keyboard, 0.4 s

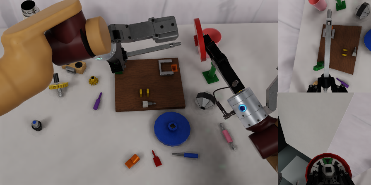R 153 528 452, -52 -34 78, 18 85 49, 26. L -43 569 441, 19 85 50, 19 46 -87, 20. Camera 774, 0 86 51, 100 0 0

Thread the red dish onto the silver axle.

R> a12 f3 s1 x26 L> x20
